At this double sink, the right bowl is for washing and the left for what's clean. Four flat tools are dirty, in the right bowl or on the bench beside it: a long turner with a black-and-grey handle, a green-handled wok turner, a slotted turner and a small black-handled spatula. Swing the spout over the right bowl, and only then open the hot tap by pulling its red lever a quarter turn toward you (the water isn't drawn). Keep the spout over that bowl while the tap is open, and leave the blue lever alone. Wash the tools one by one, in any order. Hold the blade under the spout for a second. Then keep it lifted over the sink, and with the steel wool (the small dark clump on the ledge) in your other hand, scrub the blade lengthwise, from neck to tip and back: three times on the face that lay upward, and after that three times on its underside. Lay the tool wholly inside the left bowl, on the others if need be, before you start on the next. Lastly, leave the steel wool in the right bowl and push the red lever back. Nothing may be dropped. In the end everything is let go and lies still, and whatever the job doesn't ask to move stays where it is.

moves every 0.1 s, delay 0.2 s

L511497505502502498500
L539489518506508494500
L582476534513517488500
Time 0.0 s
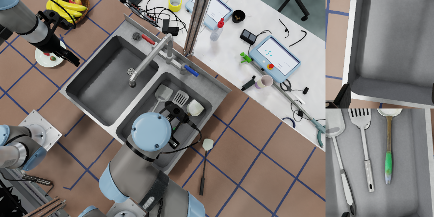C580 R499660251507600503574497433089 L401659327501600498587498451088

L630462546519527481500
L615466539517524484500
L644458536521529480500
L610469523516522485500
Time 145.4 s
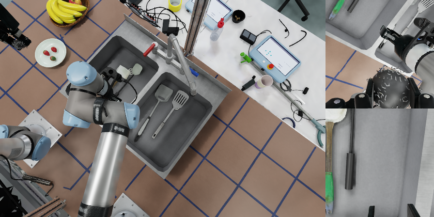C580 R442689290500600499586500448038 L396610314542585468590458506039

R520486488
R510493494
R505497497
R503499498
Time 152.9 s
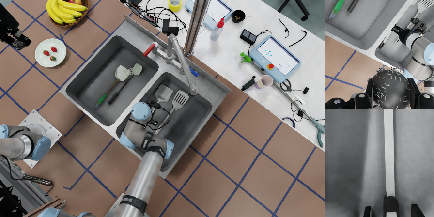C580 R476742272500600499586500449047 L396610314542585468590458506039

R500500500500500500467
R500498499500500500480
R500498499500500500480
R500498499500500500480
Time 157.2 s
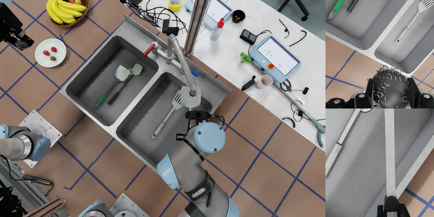C580 R528682245500600500600500493021 L399611315541585468591459507039

L609552491495498517490
L589543490496499514490
L601551479497498515490
L611559465498498515490
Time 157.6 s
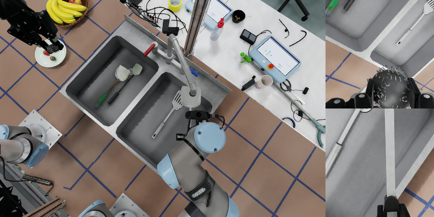C580 R528682245500600500600500493021 L418619315532588464595470510039

L590549469499498512490
L601558454500498513490
L607566440501497513490
L585554449501498511490
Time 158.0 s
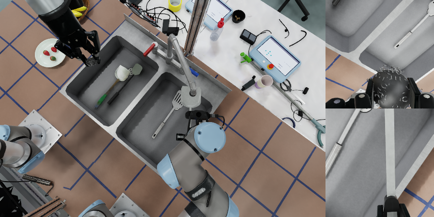C580 R528682245500600500600500493021 L444633308520590463598483512039

L590560437501497511490
L586562429502497511490
L567549442502498508490
L564550438502498508490
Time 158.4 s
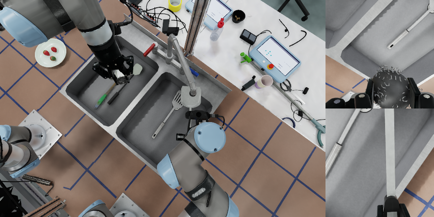C580 R528682245500600500600500493021 L464646296513592463599491513039

L554545442502498506490
L543537452502498505490
L530526465501499503490
L519516479
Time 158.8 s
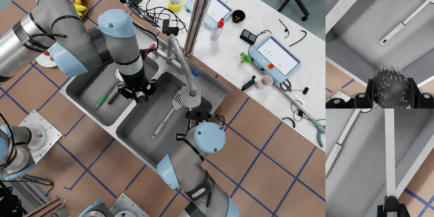C580 R528682245500600500600500493021 L481659279507594465599498515039

L510509489
L505505495
L503503498
L502502499
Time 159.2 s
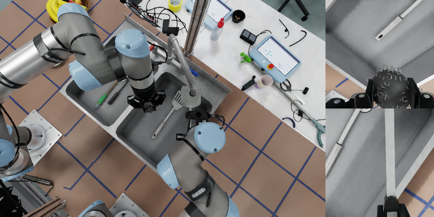C580 R528682245500600500600500493021 L485662274506594466599500516039

L501502500
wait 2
R477492494500496500490
R428476478499486500490
R382465458498478500490
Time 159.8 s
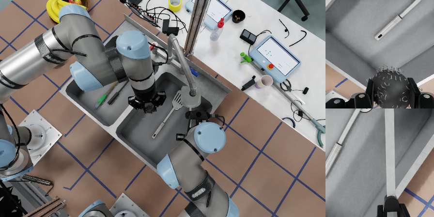C580 R528682245500600500600500493021 L485663274506594466599500516039

R393469460499479500490
R398474457499480500490
R431484469499486500490
R457491479499491500490
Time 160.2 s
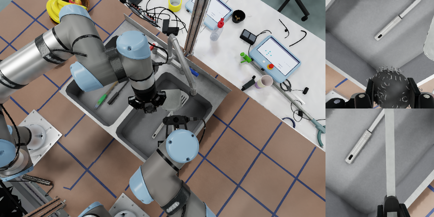C580 R504674238500600499600500509021 L485663274506594466599500516039

R476495488499495499490
R488498494
R495499497
R498500499
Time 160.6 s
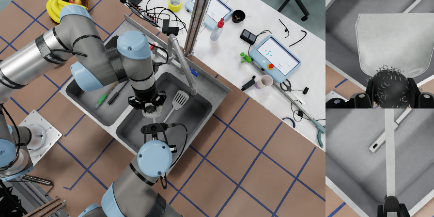C580 R493672233500600498599500516021 L485663274506594466599500516039

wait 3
L501503495
L502507491
L503511486
L503512483
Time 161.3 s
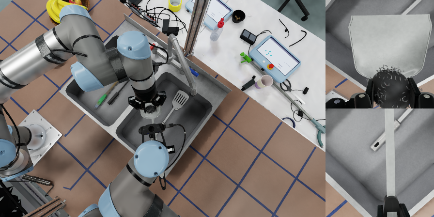C580 R493672232501600498599500517021 L485663274506594466599500516039

L503512481
L503513480501499500490
L503513481
L502514485498499500490
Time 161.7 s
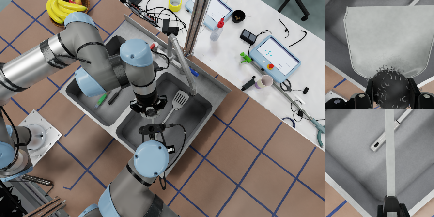C580 R493672232501600498599500517021 L486667270505594466599500516039

L501514490495500499490
L499511500494500499490
L498508508495500499490
L497505517496500499490
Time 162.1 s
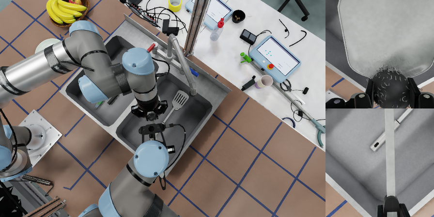C580 R493672232501600498599500517021 L487671266505593464599501516039

L496503521
L496502519
L496503520
L496502521
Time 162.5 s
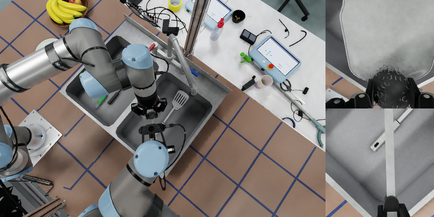C580 R493672232501600498599500517020 L486672269506592461599500516039

L497501522
L496501524
L496501525
L496501525
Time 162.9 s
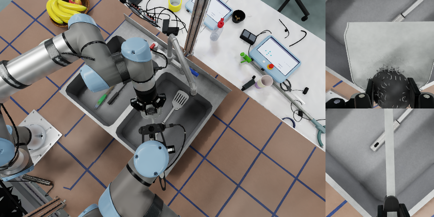C580 R493672232501600498599500517020 L485672274506592461599500516039

L496501526
L496501524
L496501524499500500490
L496501524
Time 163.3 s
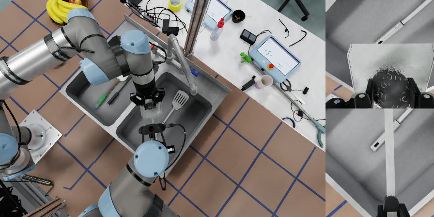C580 R493672232501600498599500517020 L484673280506592461599500516039

L496502524
L496502525
L497501520
L499501509
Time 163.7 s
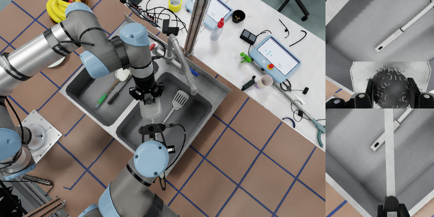C580 R493672232501600498599500517020 L483673286506591460599501516039

L500500497
L502499488499500499490
L503499482
L503498482
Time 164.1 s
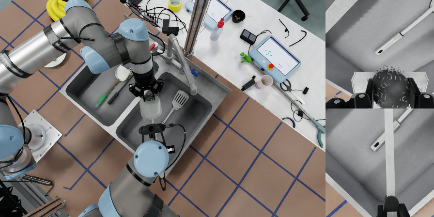C580 R493672232501600498599500517020 L483674288506591460599501516039

L503497481
L503497480
L504498478
L504498476
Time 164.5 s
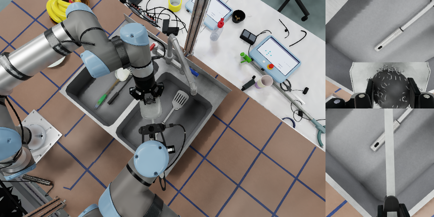C580 R493672232501600498599500517020 L484674284507591459599500516039

L504498475
L504498474499500500490
L504498474
L504498476
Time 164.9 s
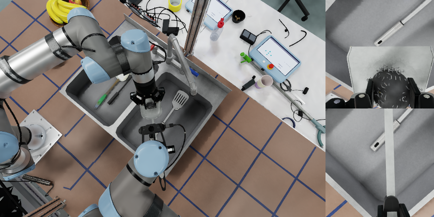C580 R493672232501600498599500517020 L485674279507591459599500516039

L504497476
L504497476
L504497475
L504497475
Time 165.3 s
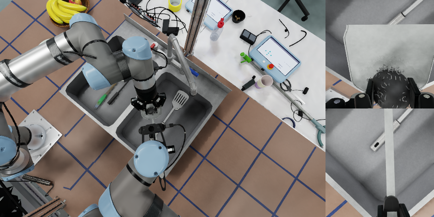C580 R493672232501600498599500517020 L486674273506591458599501516039

L503497480
L501499491
L499500503499500499490
L497501512
